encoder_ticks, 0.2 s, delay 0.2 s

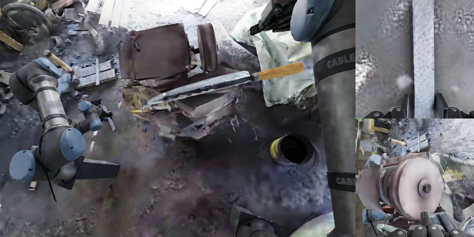R joints -75 -102 -76 -87 139 -4, 558 -231 893, -14 74 -66, 29 -61 -74, 0. L joints -43 -184 -111 26 89 1, 345 621 -24, 2 0 -100, 72 -70 2, 39. Camera 183 -209 1335, 21 22 -95, 30 -94 -15
1192,888,1181,1060,3624,2005,0,1558,-48,787,2343,3059,2061,39

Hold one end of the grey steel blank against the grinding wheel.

1192,888,1181,1060,3624,2005,0,1560,-42,778,2343,3059,2062,0
